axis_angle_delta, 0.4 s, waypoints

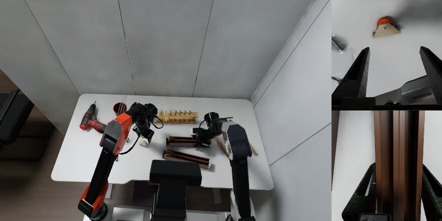R 384 -142 29, -2 50 -86, 100 5 0, 42. L 356 145 81, -7 -2 -100, -46 -88 5, 61. Camera -92 4 1042, 56 3 -83, 8 -100 1

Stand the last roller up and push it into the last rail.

right rotation: -0.09 0.88 -0.46 0.2; gripper: 0.0
left position: -0.3 1.0 -1.4; rotation: 0.46 0.39 0.79 7.6; gripper: 6.2
